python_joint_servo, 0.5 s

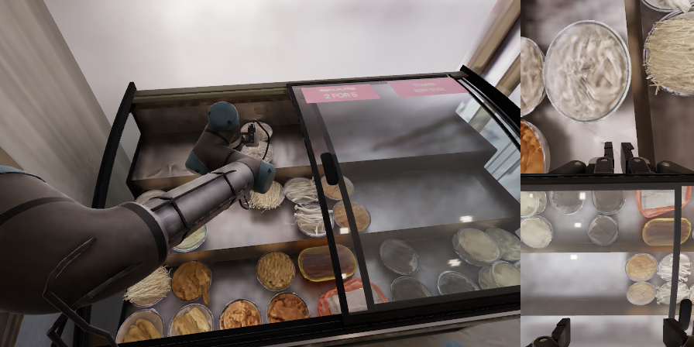R joints 44 -126 111 -95 -71 -42, 373 -471 616, 47 -1 -88, 1 100 -1, 87. L joints 55 -44 71 -141 -78 -116, 809 68 285, 44 -4 -90, -89 9 -45, 11. Camera 135 52 923, 67 -8 -74, -12 -99 0
right.servo_j([0.769, -2.202, 1.934, -1.667, -1.237, -0.730])
right.gripper.move(0.087)
left.servo_j([0.960, -0.763, 1.239, -2.456, -1.355, -2.028])
left.gripper.move(0.011)

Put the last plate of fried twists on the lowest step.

right.gripper.move(0.088)
left.servo_j([1.016, -0.390, 0.504, -2.013, -1.241, -2.330])
left.gripper.move(0.012)
